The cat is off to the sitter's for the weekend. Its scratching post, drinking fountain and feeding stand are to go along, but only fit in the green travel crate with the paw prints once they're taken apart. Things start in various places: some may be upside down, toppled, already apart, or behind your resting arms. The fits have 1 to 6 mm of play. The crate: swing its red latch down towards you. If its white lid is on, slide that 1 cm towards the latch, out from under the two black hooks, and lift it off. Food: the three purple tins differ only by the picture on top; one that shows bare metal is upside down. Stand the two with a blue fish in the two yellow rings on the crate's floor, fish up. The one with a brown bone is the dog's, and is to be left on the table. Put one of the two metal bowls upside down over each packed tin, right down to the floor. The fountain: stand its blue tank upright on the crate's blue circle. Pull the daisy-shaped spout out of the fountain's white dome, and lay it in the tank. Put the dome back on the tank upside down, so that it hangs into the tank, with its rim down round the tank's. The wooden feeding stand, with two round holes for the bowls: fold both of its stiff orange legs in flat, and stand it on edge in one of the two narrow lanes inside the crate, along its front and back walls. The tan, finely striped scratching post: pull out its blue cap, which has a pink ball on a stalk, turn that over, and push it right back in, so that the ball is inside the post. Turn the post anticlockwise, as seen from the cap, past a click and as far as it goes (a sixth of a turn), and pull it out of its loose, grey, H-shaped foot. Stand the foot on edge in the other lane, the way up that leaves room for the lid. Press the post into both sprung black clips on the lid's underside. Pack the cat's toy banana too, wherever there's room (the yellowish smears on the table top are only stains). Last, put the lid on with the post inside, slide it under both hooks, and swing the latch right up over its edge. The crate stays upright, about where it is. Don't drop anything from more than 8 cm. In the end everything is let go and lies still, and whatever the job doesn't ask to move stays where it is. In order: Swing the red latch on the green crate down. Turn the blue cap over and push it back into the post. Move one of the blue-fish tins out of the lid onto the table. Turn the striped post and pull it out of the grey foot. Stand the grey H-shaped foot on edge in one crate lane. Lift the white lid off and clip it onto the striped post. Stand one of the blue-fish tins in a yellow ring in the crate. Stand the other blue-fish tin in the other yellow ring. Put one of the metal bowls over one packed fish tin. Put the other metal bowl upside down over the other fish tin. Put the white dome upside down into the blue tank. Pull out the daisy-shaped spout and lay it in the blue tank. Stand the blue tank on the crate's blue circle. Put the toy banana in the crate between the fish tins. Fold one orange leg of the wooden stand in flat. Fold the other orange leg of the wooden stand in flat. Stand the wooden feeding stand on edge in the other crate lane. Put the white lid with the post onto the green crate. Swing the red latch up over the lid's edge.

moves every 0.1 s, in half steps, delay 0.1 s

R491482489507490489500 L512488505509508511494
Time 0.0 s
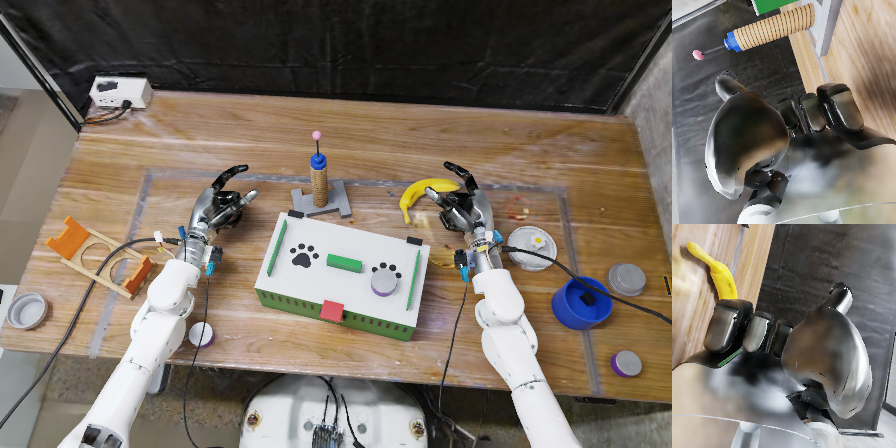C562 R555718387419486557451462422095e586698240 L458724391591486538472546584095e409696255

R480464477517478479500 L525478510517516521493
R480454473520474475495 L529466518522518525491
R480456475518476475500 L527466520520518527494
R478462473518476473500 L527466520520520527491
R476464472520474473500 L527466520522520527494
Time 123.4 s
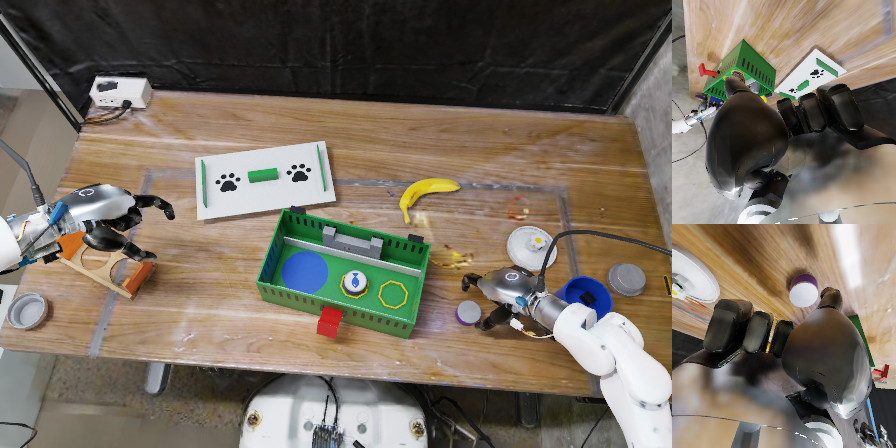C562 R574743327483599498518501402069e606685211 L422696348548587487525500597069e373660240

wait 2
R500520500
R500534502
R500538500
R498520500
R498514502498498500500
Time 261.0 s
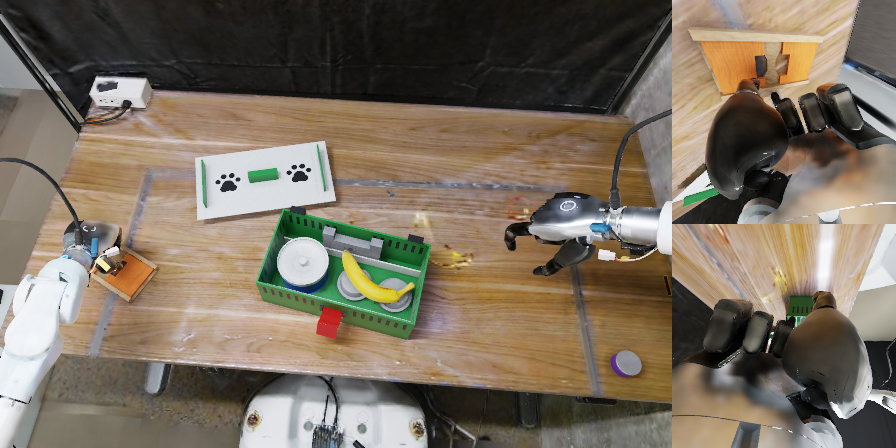C562 R586697334487599490558500419046e625630242 L383743361484599503479494598026e379675235

L488478525495536518500
L490478525495536518500
L490476527495536516500
L490476527495536516500
L490476529495536516500
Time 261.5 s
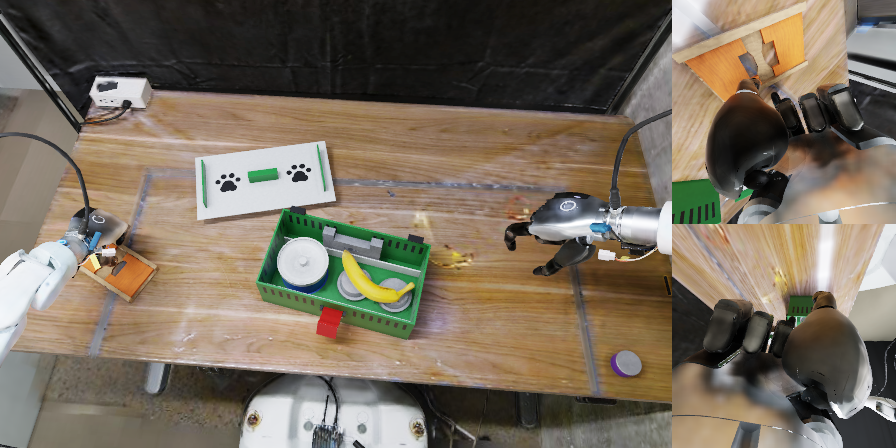C562 R586697334487599490558500419046e625630242 L382742364472596503511501599026e376666243

L492474529497536516500
L492474529497536516495
L492474529497534516495
L492474531495534516500
L494472530495536514500
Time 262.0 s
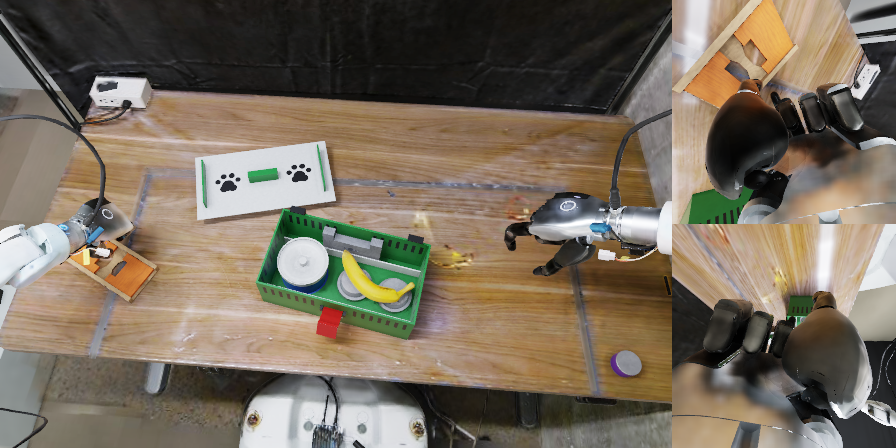C562 R586697334487599490558500419046e625630242 L381741366461592506541511590020e376661254

L500484528501524508500
L502498524504510504500
L499510514
L501510510500502502500
L499504512
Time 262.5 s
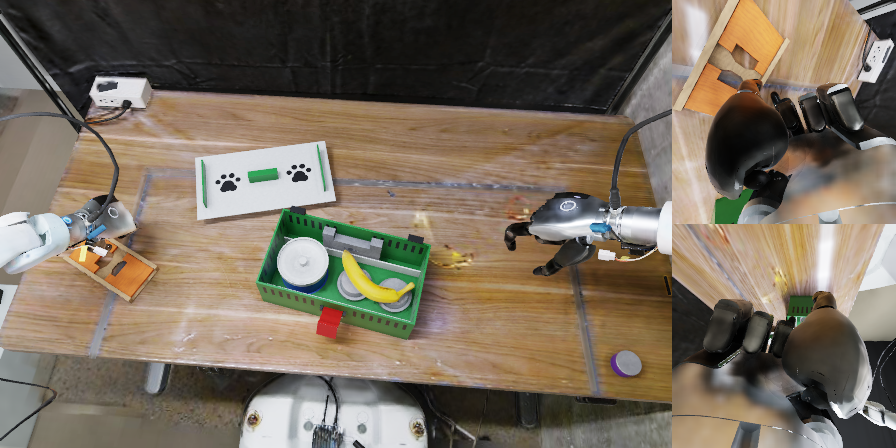C562 R586697334487599490558500419046e625630242 L380743369458590509550515585020e378660261

L501502512502504502500
L501504510
L501504508502504502500
L499498508
L499492510
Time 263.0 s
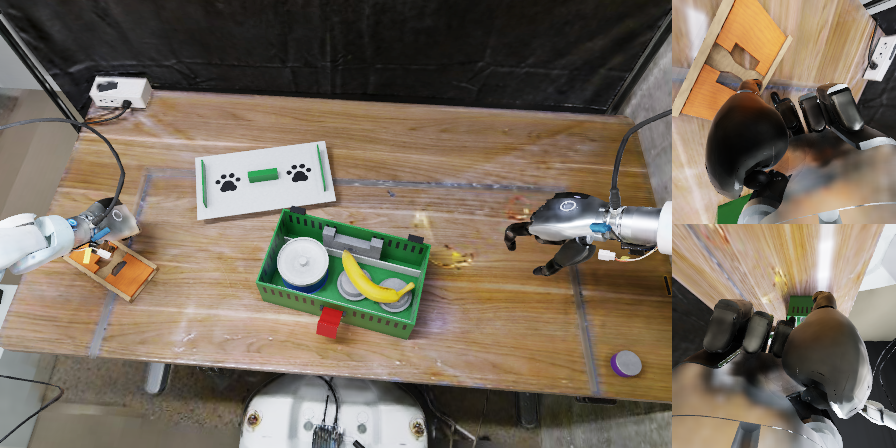C562 R586697334487599490558500419046e625630242 L381746369457590510552516584020e379661263

L499490510
L499490510
L499490508
L499490508
L500492506
